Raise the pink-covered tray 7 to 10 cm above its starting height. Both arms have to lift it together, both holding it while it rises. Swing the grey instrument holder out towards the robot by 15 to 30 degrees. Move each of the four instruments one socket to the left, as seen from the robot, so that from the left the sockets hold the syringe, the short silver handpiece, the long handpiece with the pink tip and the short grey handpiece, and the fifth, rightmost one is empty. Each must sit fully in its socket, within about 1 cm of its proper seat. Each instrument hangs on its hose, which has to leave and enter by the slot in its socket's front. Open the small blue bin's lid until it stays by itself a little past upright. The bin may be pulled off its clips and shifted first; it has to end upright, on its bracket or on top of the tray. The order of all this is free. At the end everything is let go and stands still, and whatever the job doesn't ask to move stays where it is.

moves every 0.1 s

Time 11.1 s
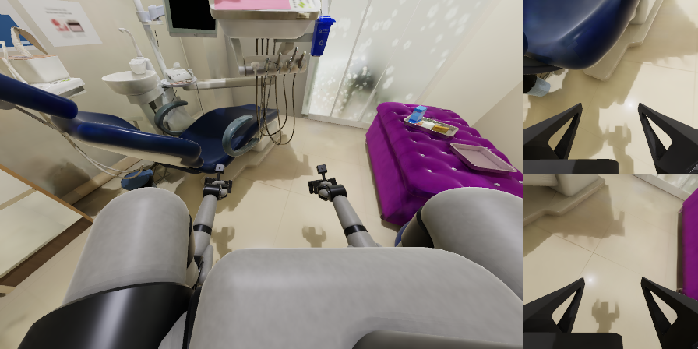C545 R585659385510566575598480504089e579605268 L447658384485566574598521501089e460605267

R502477501503498502494 L507486499505501499500 B500500502
R504454501506496504494 L515472497510501498500
R509442501507495505491 L517467495512501498492
R511445499506495504495 L516472492511501498493
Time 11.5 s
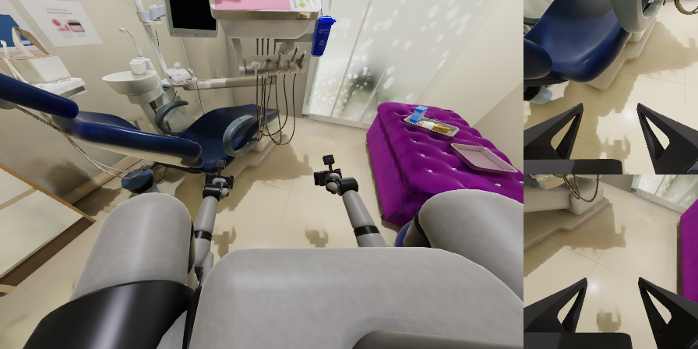C545 R586639387502559581599485508079e583605264 L451645384487555583598519503084e461607261

R507450497505494505492 L517472492511501498493e512510479
R506449498505494505494 L519470494511502498500e515510481
R507447499506495505491 L519470494511502498494
R505446500506495505494 L519469495512502498495
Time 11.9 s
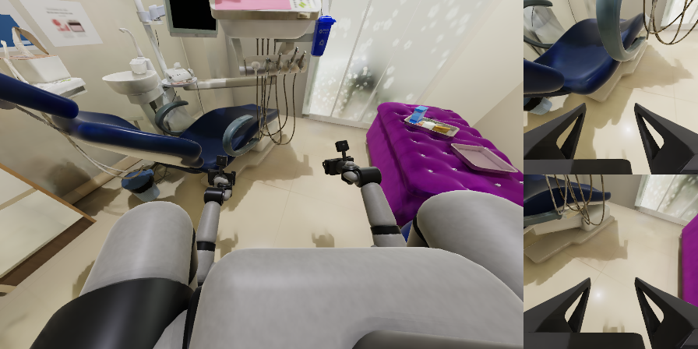C545 R589618387492551586599492514068e589603262 L458631382490540591599516504076e465610254

R505445500506495505492 L519469495512501498494
R505442500507494504495 L519469494511501497500
R504441499507494504491 L517468495511501498494e517505488
R503442498506494505494 L517467495512501498500e519505489
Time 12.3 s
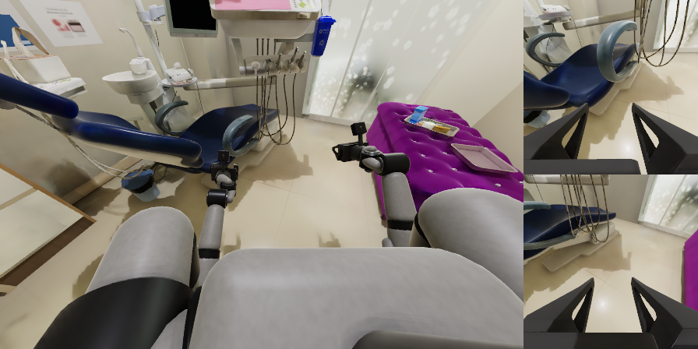C545 R591595386483542589598497521056e593600264 L464617381491524597599514505068e469612250

R502442498507494505492 L521469495512502497494
R503441497507494504495 L520469495511502497500
R502442495507495503492 L518467495511502498494
R502440495507497502495 L516465495512501498500
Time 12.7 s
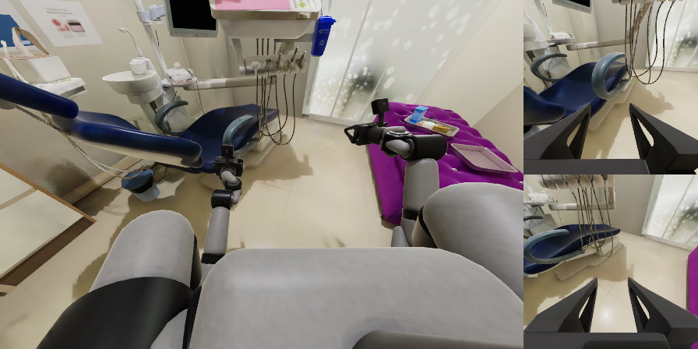C545 R593572385475532592596500526046e596596269 L472603379496508600599509504060e472613247

R500440494506497502494 L516466495512501498494e517502496
R500440493507497502500 L517467495512501498500e520502497
R500439492507497502493 L519467496512502497495
R499441491507497503495 L518467496512502498500
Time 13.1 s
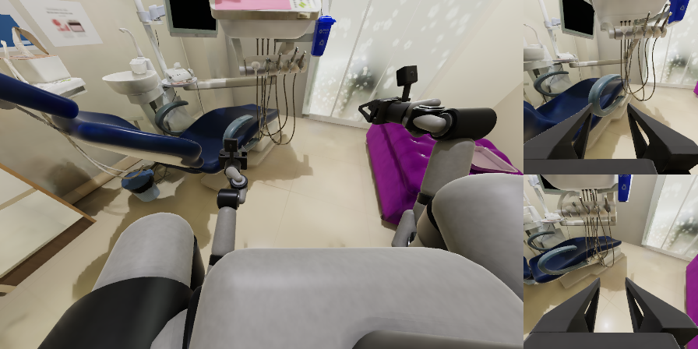C545 R594549382472523593596500529038e598590276 L479589378497490600600506503053e478613246

R499439490507497503493e510477517 L517465495512501498494
R498440489507496502500e512475516 L516464495512500498495e516500503
R502441489507498501494 L516463496513501498494e519500504
R504442489507498502500 L516463496513502498500
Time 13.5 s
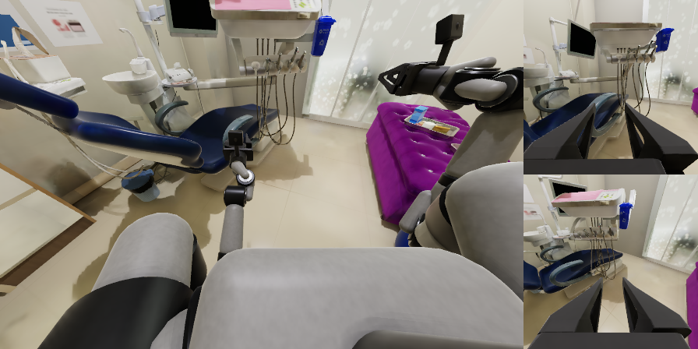C545 R595525378468512594595500532030e601581283 L485574376498473596600503503045e482613248

R499441489507497502493 L517466496512502498494
R501440488506497502495 L517465496512501498500
R500440488506497502493e510464514 L517462497512501498494e510498512
R501440487507497502500e510463511 L517464497512501498500e509497513
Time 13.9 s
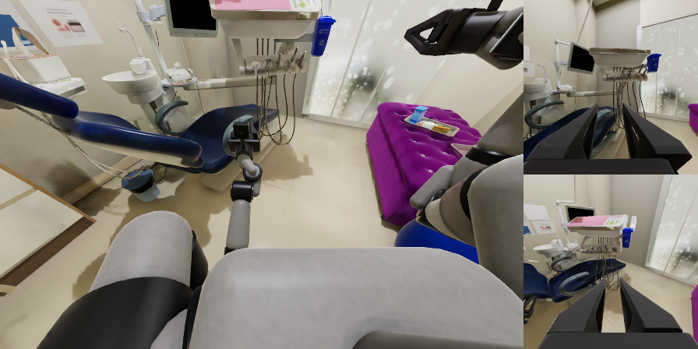C545 R594502374463502593593500537021e603569290 L491560374499457590600500501038e484613251

R502463492504499501500 L511479499507501499500
R502486496 L504493501
R501502499
R501503500
